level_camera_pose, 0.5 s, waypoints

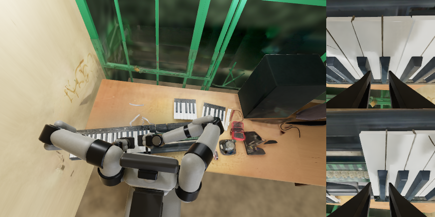R -73 1137 372, -1 94 34, -100 2 -7, 25. L -194 1135 362, -2 89 46, -100 1 -6, 25. Camera 1230, 2 88 47, 100 -2 0
R482784343499594534400502493025 L451784341498589546400501494025

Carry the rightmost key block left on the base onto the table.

R481788343498594534400501492000 L449787340496589545400500491000
